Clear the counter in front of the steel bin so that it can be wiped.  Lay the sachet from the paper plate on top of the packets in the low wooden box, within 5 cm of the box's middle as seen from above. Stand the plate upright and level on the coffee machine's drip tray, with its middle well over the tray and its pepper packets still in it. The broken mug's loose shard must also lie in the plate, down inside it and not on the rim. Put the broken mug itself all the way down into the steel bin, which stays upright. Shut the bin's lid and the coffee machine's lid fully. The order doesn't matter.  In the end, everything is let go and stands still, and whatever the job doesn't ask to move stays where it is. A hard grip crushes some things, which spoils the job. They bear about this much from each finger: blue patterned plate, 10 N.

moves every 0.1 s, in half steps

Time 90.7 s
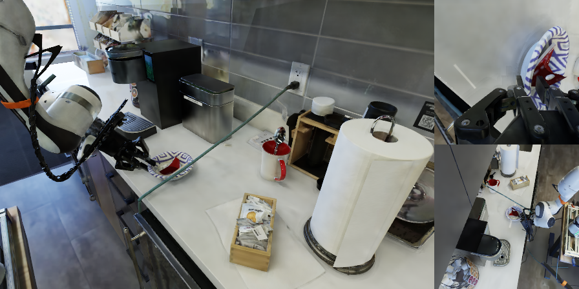C532 R447626414571570512569428513026e381485346

R525526511
R520522510
R515518511
R514514510
R514512510
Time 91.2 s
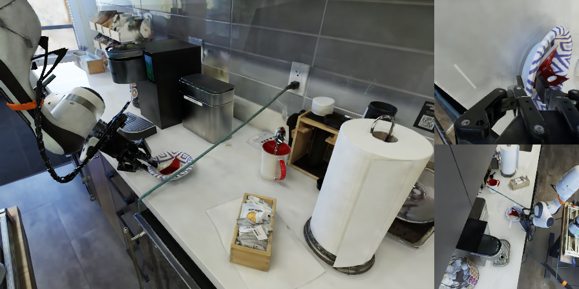C532 R449627414571570511569429512026e383486348

R514512510
R511512509
R507512507
R503508505
hold
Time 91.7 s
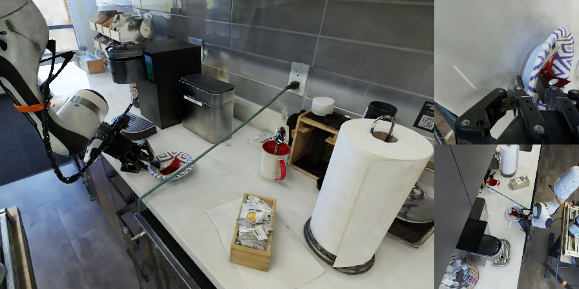C532 R450629415571569511568428511026e385487349

hold
R496496498
R496496498
R496496498
R496496498
R496496498
R498496497
R498496497
R499496496
R499496496
R499496496
R498496497
R498498497
R498498497
hold
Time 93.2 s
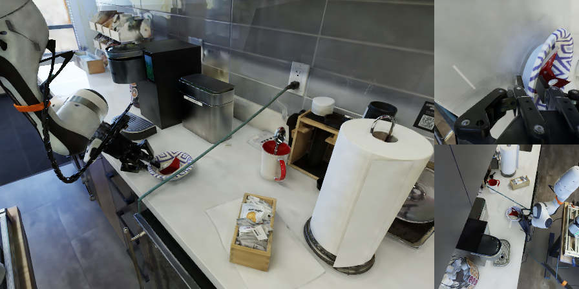C532 R450629415571569511568428511026e385487349

hold
hold
hold
hold
R500500500501500502489
R500500500501500502489
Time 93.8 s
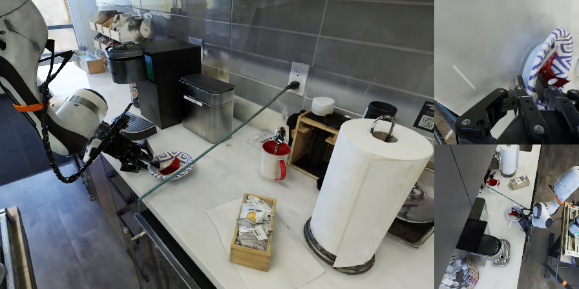C532 R450629415571569511568428511019e385487349

R500500500501500502491
hold
hold
hold
hold
hold
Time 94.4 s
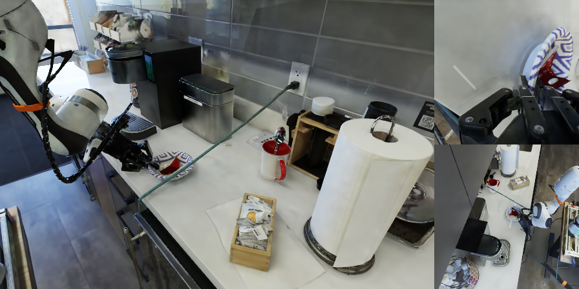C532 R450629415571569511569428510014e385487349

hold
hold
R500502500501500494500
R500502500501500487500
R501502502502500482500
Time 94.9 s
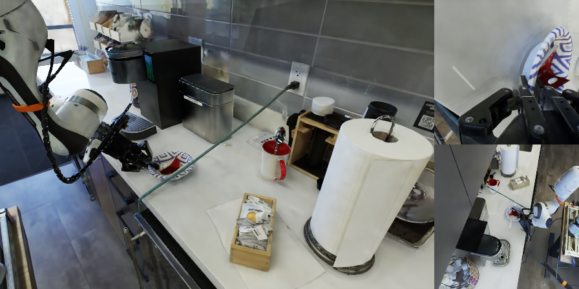C532 R450629414572568512567427510014e384487349

R500502503502500479500
R499504506501500477500
R500506507503500476500
R500508507503500476500
R500510507503500476500
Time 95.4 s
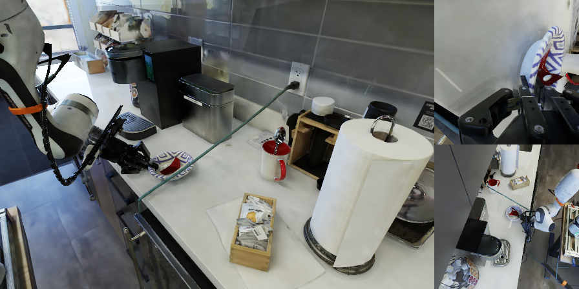C532 R450628414580558513558419508014e384487351

R500510507500500483500
R501510509500500490500
R501508509501500494500
R503508508
R503508508
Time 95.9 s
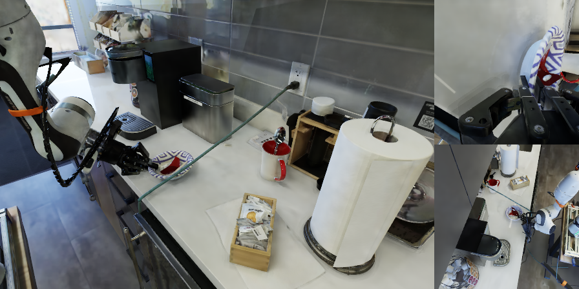C532 R450628414583554513554416508014e384488353

R502508506
R500508507
R500508507
R502508506
R501506504
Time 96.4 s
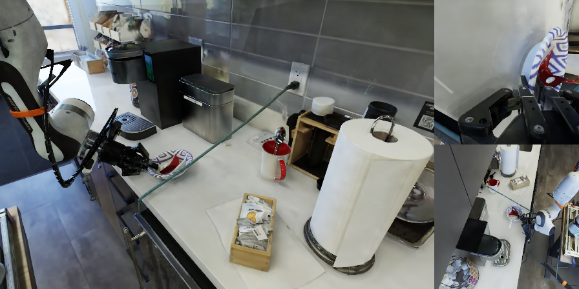C532 R450629415584553513552415508014e385489354

R501504502
hold
hold
hold
hold
R495488506502502506500
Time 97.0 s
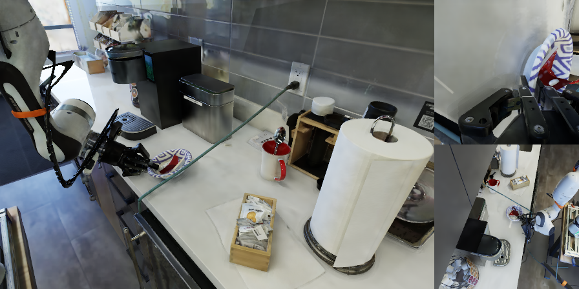C532 R450629415584553513553415508014e385489355

R489478513504504512500
R479460522502502516500
R473440527500502517500
R468420531498498514500
R463406534498496511500
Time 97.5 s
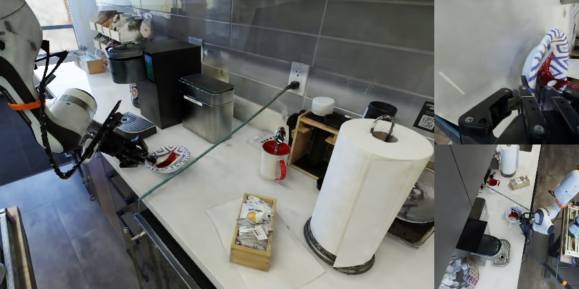C532 R447625421578561514560420506014e382487351

R456404539497494510500
R452408539495492511500
R443426548496488508500
R438442557496482505500
R441458552497482502500
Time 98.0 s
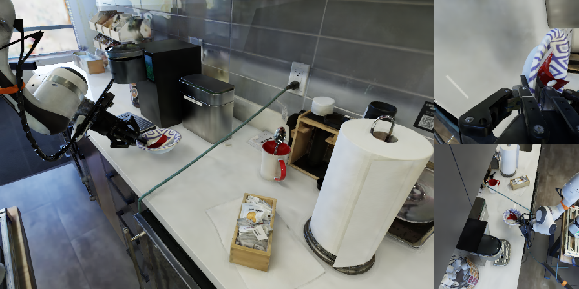C532 R438613431574565519564424511014e374483345

R439474556497482502500
R438480561497482502500
R442484559497484502500
R441490565497484502500
R439494569497482502500
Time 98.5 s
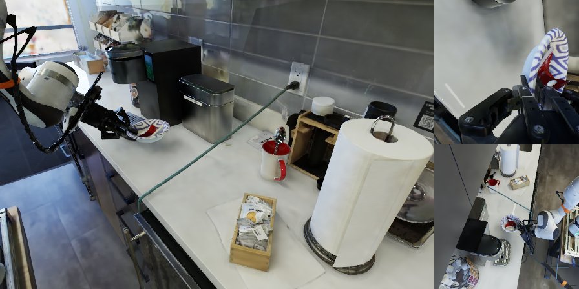C532 R426611442571565527562424518014e372483346

R443498565495482503500
R443498568494480502500
R442498574496478501500
R444498570497478502500
R442498574497476502500
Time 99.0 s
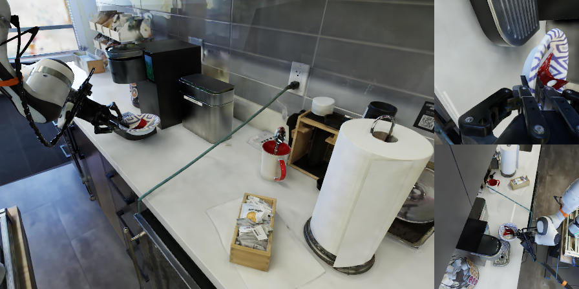C532 R415611454566566535560425527014e373485351

R442496576497472500500
R446496573497472500500
R444496577497470500500
R443498578497468500500
R448498572499472498500
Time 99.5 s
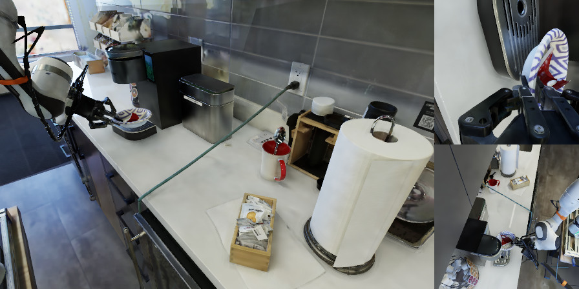C532 R405611467559566546555425537014e375487356

R454502563496478501500
R461506555495486503500
R468506545493490505500
R475510537493494505500
R479512530493498505500
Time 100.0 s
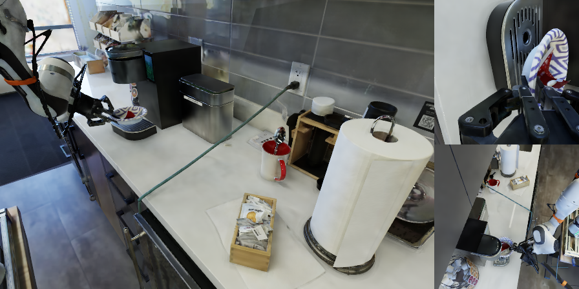C532 R399613475555568549553426542014e377490361

R482512523493498505500
R484508519493500505500
R488508514
R490510510
R493512507
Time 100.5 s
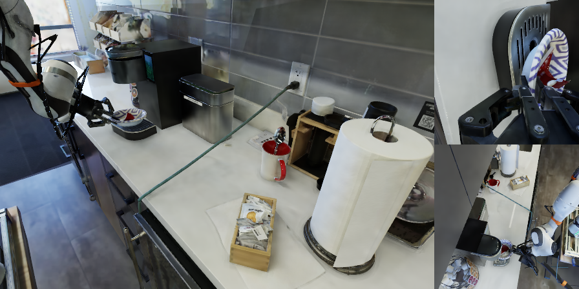C532 R398617477553570548555429543014e378492364

R493510505
R496504505
R498498504
R497496502
R497496502
R498496501
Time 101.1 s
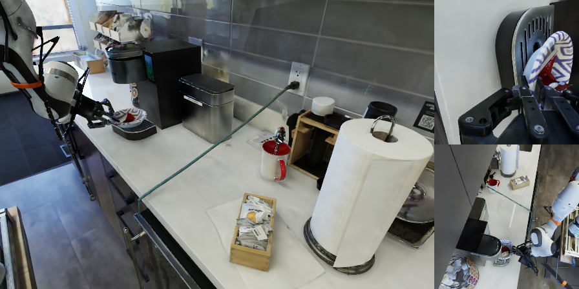C532 R397618477553570548555429544014e379492365

hold
hold
hold
hold
hold
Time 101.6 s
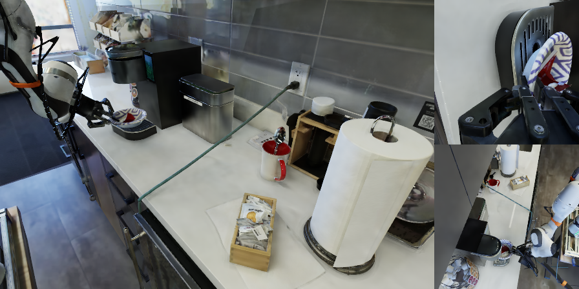C532 R397618477553570547555429544014e379492365

hold
R500500500500500500511
R500500500502500499511
R500500500502500499509
hold
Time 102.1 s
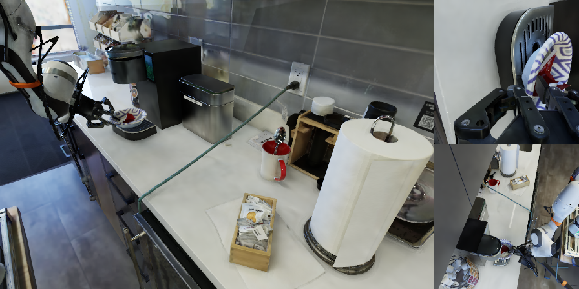C532 R397618477554570547555429544025e379492365

hold
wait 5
R491488491
R483476483
R474464474
R473454465
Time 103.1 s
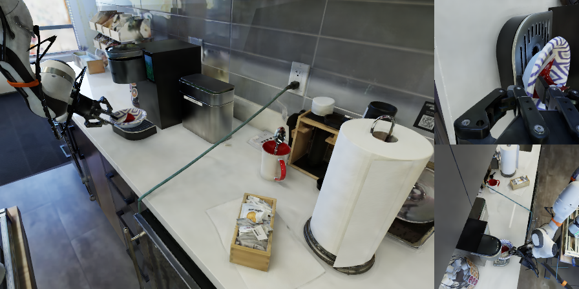C532 R394616478553570548554428544025e377492364

R471438457
R471424449
R470402448497500500540
R470384445497500500540
R477396450497498500540
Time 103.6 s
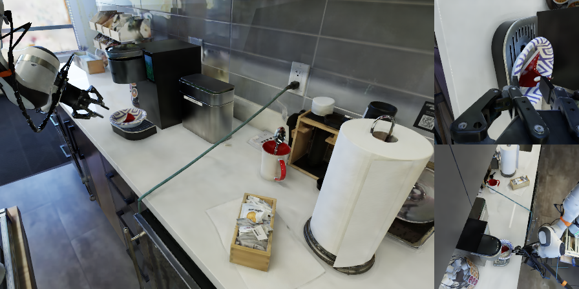C532 R389603474553570548555428543041e371486354

R482416454497498500540
R487440458497498500540
R488458462497498502534
R487466468497498502525
R486468470497498502517
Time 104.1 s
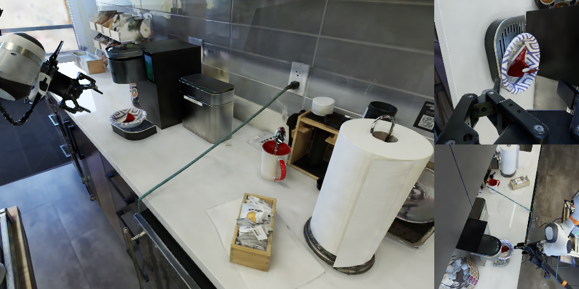C532 R386594470554569548554428543081e364482345

R488474477497498502508
R490480480
R494486482
R497492485
R495494486
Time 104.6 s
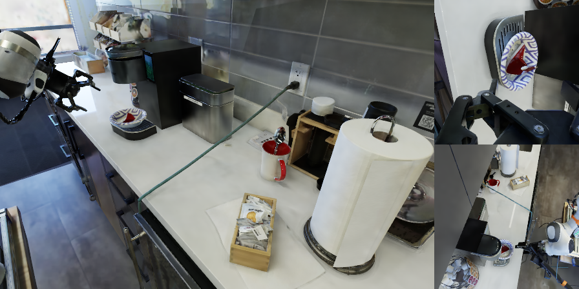C532 R385592468555569547554428543088e362481342

R496494488
R499492488
R501492492
R504494495
R505498497
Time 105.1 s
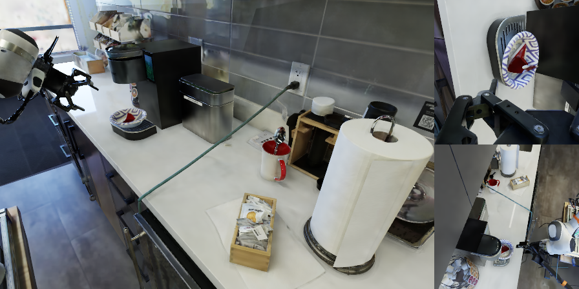C532 R385590467553570547554429544088e361481340

hold
hold
R500504503
R500502503
R500502503
R500502503
R500502503
R500502503
R500502503
R500502503
R500502503
R500502503
R500502503
R500502503
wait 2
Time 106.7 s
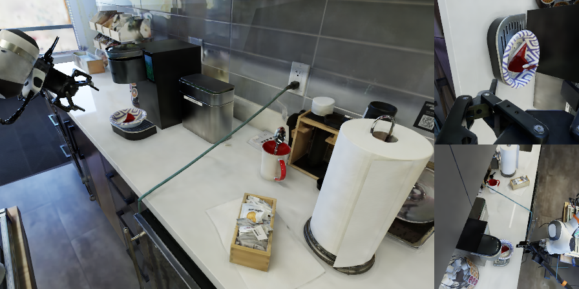C532 R385591466553570547555429544088e361481340

hold
R500498503
R501498504
R501498504
hold
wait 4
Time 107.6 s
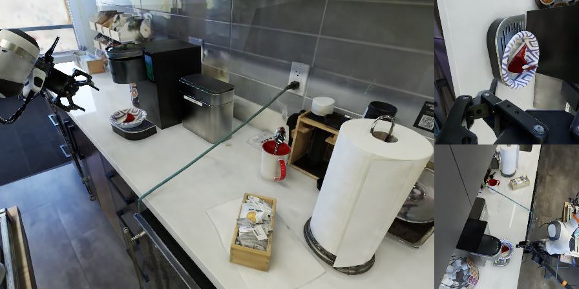C532 R385591467553570547555429544088e361481340

hold
hold
hold
hold
hold
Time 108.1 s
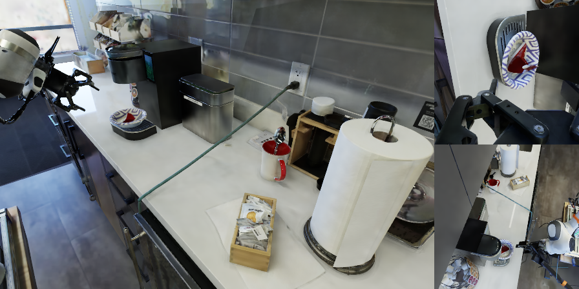C532 R385591467553570547555429544088e361481340

done
